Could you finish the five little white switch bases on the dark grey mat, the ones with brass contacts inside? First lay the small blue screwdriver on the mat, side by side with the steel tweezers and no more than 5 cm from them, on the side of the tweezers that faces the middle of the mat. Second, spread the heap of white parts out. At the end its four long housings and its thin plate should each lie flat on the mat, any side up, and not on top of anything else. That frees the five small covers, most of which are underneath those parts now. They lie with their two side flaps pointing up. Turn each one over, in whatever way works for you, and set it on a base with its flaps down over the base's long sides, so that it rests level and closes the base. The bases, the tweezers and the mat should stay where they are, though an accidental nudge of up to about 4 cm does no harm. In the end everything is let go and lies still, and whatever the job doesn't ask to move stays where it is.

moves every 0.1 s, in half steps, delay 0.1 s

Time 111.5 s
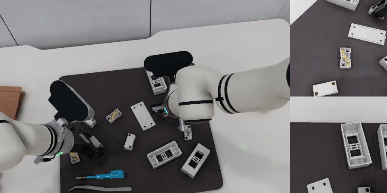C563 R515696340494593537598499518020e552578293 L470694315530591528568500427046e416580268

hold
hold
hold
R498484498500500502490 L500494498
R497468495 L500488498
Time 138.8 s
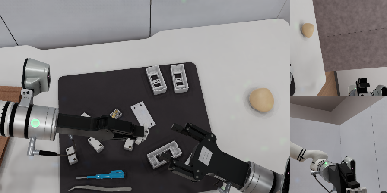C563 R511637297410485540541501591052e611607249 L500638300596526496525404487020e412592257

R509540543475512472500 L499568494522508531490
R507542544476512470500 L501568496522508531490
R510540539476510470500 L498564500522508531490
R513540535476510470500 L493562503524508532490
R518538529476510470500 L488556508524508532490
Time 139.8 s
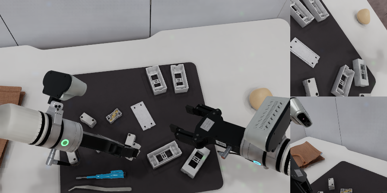C563 R520656315428548551562511577052e621598245 L494670302567574504565443450020e411583261

R535520497473512472500e483524494 L474532527524510532490
R539512492475510472500e484514515 L473530529524510530490
R539508490475508472500 L472526533524512530490
R541506492475510472500 L472524533524510532490
R544502493478508471500 L474516535526512532490
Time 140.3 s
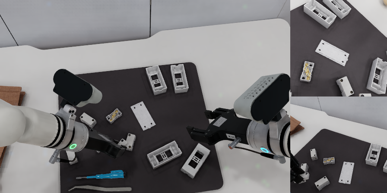C563 R530660315449574543573512567052e617601249 L486680308545588516574473438020e416574269

R547502490478508471500 L478508536526516530490
R554500487480508469500 L477502538526516532490e531490519
R550498484482506471500 L479500532522514529490
R532496493487504483500 L486500519512510519490
R528496496491504486500 L484502515509506514490
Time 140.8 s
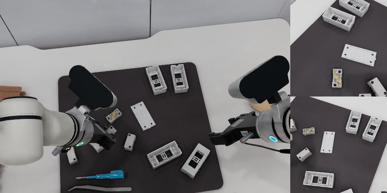C563 R542661311471591530581506559052e615595264 L479682317523592531571506430020e425568276

R530500492489506485500 L486500519511504515490
R528498494491504486500 L486500515511504515490
R523498497492504488500e495476525 L492500510508504512490
R517498498493502492500e498480520 L494500509505502507490
R517498498495502493500 L494500509505502507490
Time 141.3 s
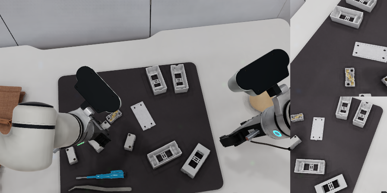C563 R548661309482596522583503555052e612591271 L476682321514592538567519428020e427570277

R517500498495504493500 L492500510507502508490
R515500495493502492500 L494500511507502508490
R517500496494502490500 L494500509505502507490
R513500499497502493500 L497500505503502505490
R506500501 L497498505
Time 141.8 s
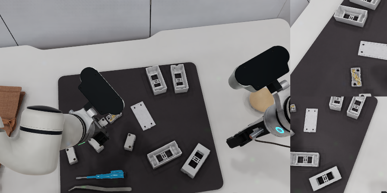C563 R551661308489598518585500553052e611589274 L474682323509591541565526428020e428571278

hold
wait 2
L508506512
L515512524
L531520535
L536524543
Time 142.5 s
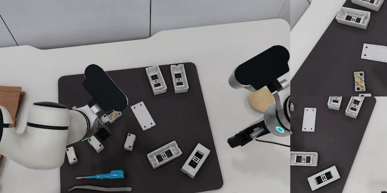C563 R552661308489598518585499553052e611588275 L476684326508590542564527428020e431572279

L527516528
L522516521
L518520520502500498490
L517516516
L509514506
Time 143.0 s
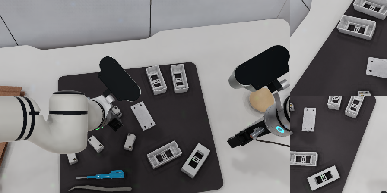C563 R552661308489598518585499553052e611588275 L481688334509590543564528429020e439576281

L503512503
L502512500
L502512498
L500512498
L500512498
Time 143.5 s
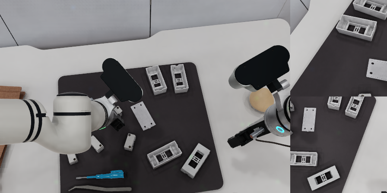C563 R552661308489598518585499553052e611588275 L482691334509590543564528429020e441578280

L500510500
L500508498
L500504500
L497502503
L497502503
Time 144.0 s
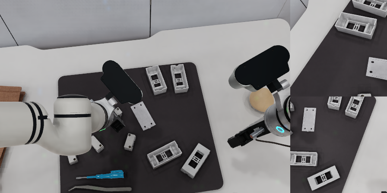C563 R552661308489598518585499553052e611588275 L482693334509590543564528429020e441580280

L497500503
L496500499
L494500499
L496502499
L498502500
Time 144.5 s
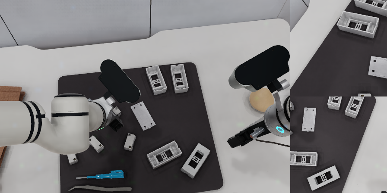C563 R552661308489598518585499553052e611588275 L481693335509590543564528429020e441580280

L500502502
L499504504
L500504502
L500504502
L500504500
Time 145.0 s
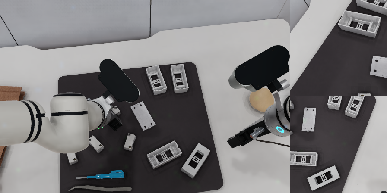C563 R552661308489598518585499553052e611588275 L480693336509590543564528429020e441580280

L498504500
hold
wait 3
L500502500498500500514
L500502500498500500513
L500502500500500500510
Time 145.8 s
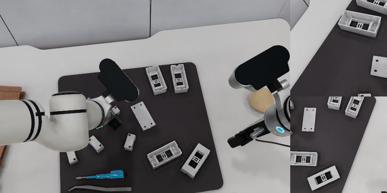C563 R552661308489598518585499553052e611588275 L480694336509590542564527428025e441580280

hold
hold
hold
hold
L500494500
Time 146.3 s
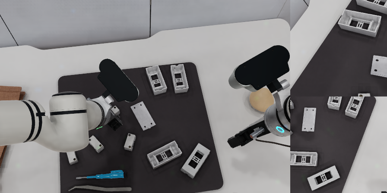C563 R552661308489598518585499553052e611588275 L480694336509590543564527428031e441580280

L500488500
L498482502
L497482503
L498472502
L498464502
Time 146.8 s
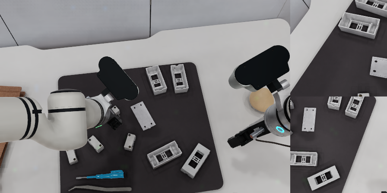C563 R552661308489598518585499553052e611588275 L480691335510590542564527428031e440577280

L488450489498496500531
L479442475494494499531
L467448462490492498520
L461456455490488498500
L461466455490488498500
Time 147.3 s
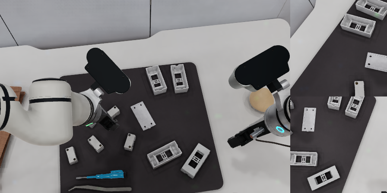C563 R552661308489598518585499553052e611588275 L476679329509592538568522430061e433566280

L463470453488490497500
L460470448488488497500
L460468448488488497500
L458470446488490497500
L458468448488488497500
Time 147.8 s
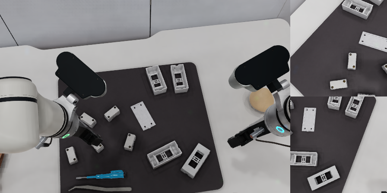C563 R552661308489598518585499553052e611588275 L468672315509595528575513435061e424556276

L458470448488488497500
L461472453490488498500
L466476458490490498500
L473480464492492498500
L477482473495492497500
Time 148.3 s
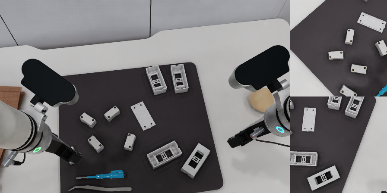C563 R552661308489598518585499553052e611588275 L459665303509598520581505441061e416548270

L484488478497494497500
L485490484496494499500
L489492485
L490492490498496500500
L490494490
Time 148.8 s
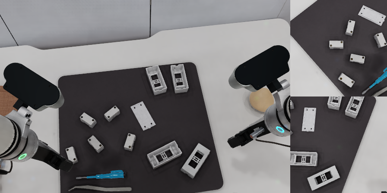C563 R552661308489598518585499553052e611588275 L456663298509598516583501444061e413544266

L490494490496498499500
L490492488
L491494494498496500500
L495496497
hold
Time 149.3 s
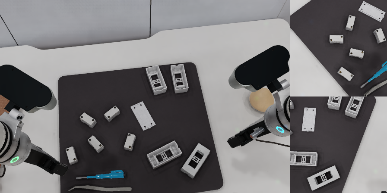C563 R552661308489598518585499553052e611588275 L454661295510599514584500446061e412543264

hold
hold
hold
hold
hold
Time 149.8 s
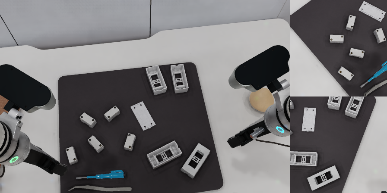C563 R552661308489598518585499553052e611588275 L454661295510599514584500446061e411542264

hold
hold
hold
hold
hold
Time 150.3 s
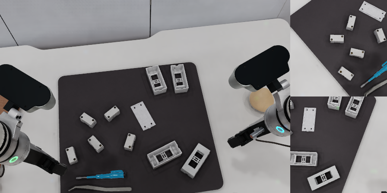C563 R552661308489598518585499553052e611588275 L453661295510599514584500446061e411542264

hold
hold
hold
hold
hold
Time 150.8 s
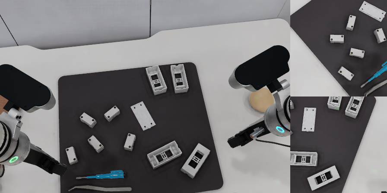C563 R552661308489598518585499553052e611588275 L453661295510599514584500446061e411542264

done
